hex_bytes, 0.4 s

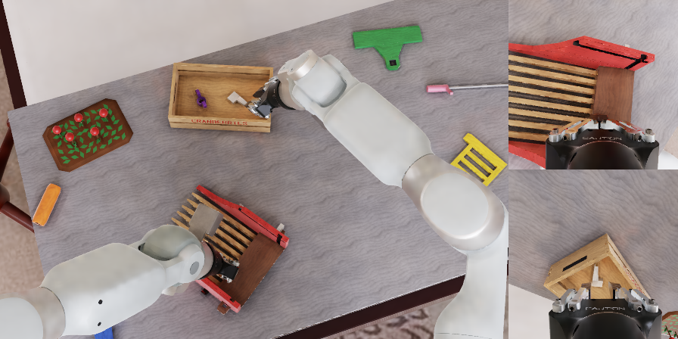R -5 1308 604, -41 86 29, -59 -1 -80, 29. L -38 1338 258, 33 94 11, 85 -24 -47, 0. Camera 1458, 0 95 33, 100 0 0

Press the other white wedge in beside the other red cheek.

7DA7BA8488477FE86CB3F800800800800800800FFF
